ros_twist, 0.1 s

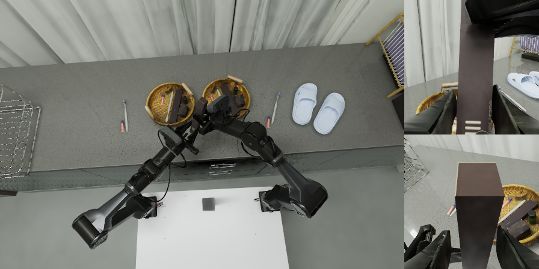R 283 7 323, 55 75 -37, 66 -66 -34, 37. L 262 31 258, 72 -70 -1, -70 -72 0, 27. Camera -43 -8 1017, 33 2 -94, -5 -100 -3

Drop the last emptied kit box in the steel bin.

right_twist: {linear: {x: 0.000, y: 0.000, z: 0.000}, angular: {x: 0.00, y: 0.00, z: 0.00}}
right_gripper: {position: 0.032}
left_twist: {linear: {x: 0.000, y: 0.000, z: 0.000}, angular: {x: 0.00, y: 0.00, z: 0.00}}
left_gripper: {position: 0.025}
